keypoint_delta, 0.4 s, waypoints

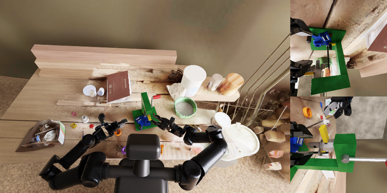R 89 1117 541, -86 4 51, 51 0 86, 33. L -138 1104 497, 67 47 58, 49 -86 13, 61. Camera 1276, 2 83 56, 100 -2 0

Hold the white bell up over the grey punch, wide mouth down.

R500500500498500496502500504 L369486551472597474413552464
